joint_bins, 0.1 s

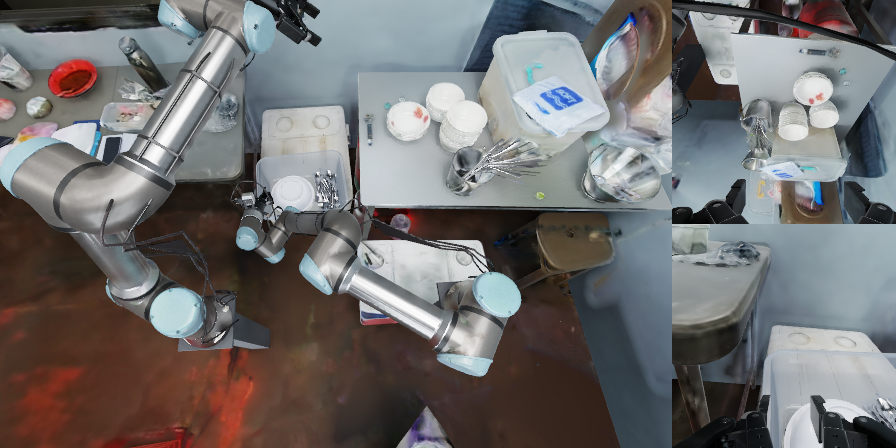R joints 146 1 47 -183 -138 -149, 545 297 -182, 88 -3 -47, 2 -100 9, 40. L joints 59 -74 63 -110 -131 48, 576 12 524, 0 -76 -64, 100 0 -1, 87. Camera -142 7 1076, 38 -1 -92, -6 -100 -1

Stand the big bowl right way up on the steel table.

129 131 126 124 128 127 116 128 128 128 128 128 128 255
